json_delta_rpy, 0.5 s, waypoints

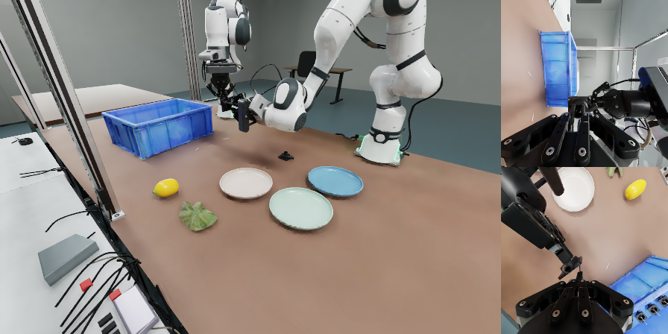R 427 -74 251, 0 -1 -100, 83 -56 1, 1. L 430 -17 245, 1 -100 0, 0 0 100, 18. Camera 1082 696 479, -64 -59 -49, -67 74 0

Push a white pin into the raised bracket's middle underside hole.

{"right": {"position": {"x": -8.5, "y": 0.2, "z": 3.9}, "rotation": {"roll": 0.5, "pitch": 0.2, "yaw": -0.3}, "grip": 0.00}, "left": {"position": {"x": -0.1, "y": 0.0, "z": 0.0}, "grip": 0.00}}
